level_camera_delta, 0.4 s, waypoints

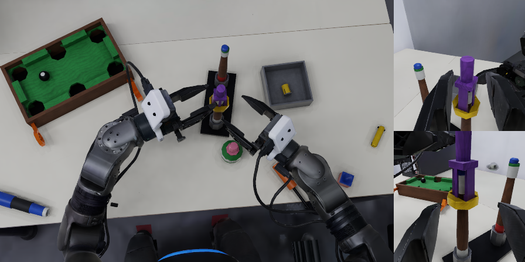R 75 791 254, -76 -2 65, 65 0 76, 53. L 16 733 261, 89 0 45, 45 0 -89, 32. Camera 946, 0 96 26, 100 0 0

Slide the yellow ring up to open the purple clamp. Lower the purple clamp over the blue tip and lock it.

R474506515499499499501 L526502513499500497501
